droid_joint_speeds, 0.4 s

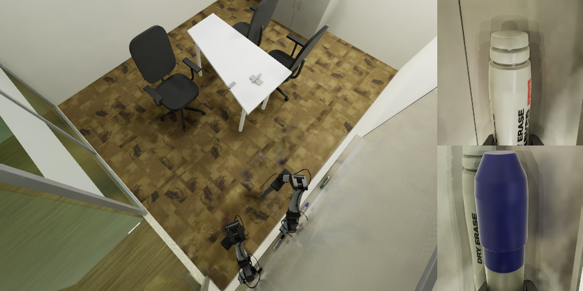R joints -26 73 22 -4 -16 69, 270 -392 22, 62 0 -79, -79 1 -62, 16. L joints -50 105 60 -30 -18 43, 275 59 17, 40 -1 -91, -91 2 -40, 16. Camera -92 -374 1735, -27 29 -92, 72 69 0

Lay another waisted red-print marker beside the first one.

[-0.01, 0.01, 0.01, 0.00, -0.01, -0.01, 0.87, 0.00, 0.00, 0.00, 0.00, 0.00, 0.00, 0.87]
